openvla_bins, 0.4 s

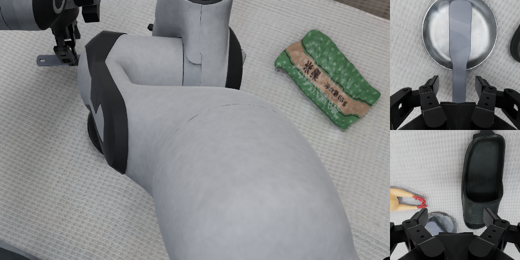R -42 -72 832, -15 28 95, -45 83 -31, 85. L -243 -166 971, 1 42 91, 8 90 -42, 55. Camera 884, 0 -42 -91

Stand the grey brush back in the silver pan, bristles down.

128 128 128 128 128 128 254 121 113 94 127 127 129 254
